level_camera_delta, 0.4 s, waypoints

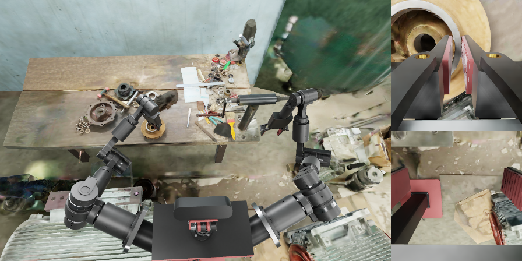R 435 1190 607, -2 100 3, 100 1 3, 86. L -229 1281 695, 6 99 10, 87 0 -49, 10. Camera 1343, 1 88 47, 100 -1 0

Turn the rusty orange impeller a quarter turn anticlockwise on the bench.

R500500500 L506496514500465499490
